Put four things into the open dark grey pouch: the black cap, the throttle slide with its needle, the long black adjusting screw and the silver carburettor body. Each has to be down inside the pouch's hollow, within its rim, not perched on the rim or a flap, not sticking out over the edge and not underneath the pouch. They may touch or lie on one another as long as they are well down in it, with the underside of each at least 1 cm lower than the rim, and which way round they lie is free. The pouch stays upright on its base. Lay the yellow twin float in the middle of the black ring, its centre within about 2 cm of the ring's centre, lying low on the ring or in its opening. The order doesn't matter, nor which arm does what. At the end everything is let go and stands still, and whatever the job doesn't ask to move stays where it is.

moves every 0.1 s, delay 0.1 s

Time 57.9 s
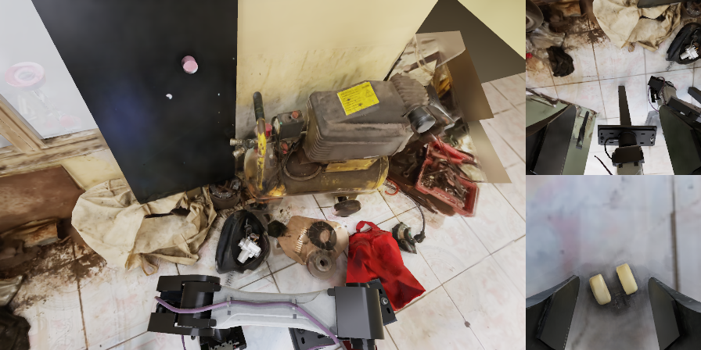C560 R509747231520571432404501473072 L421561288486588546596500529087

hold
hold
R500500500499501500460
R500500500500500500460
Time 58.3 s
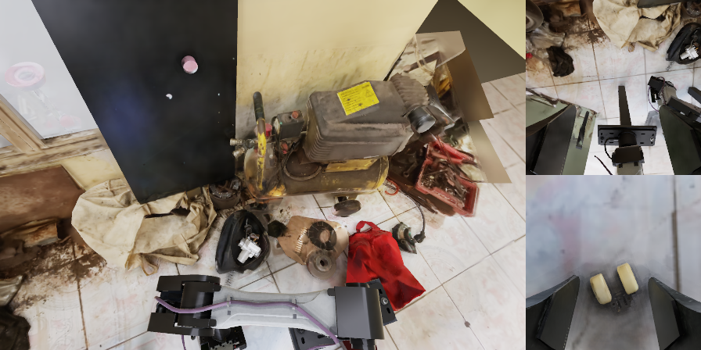C560 R509747231520571433404501472064 L421561288486588546596500529087

R500500500500500500460
R500500500500500500460
R500500500500500500460
R500500500500500500460
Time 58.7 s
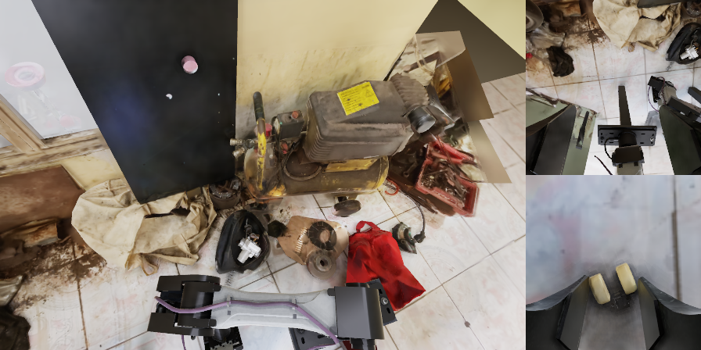C560 R509747231520571433404501472051 L421561288486588546596500529087

R482488501500500504490
R464476502500501508490
R470466504501502507490
R476460507502504506490
R481466516505510505490
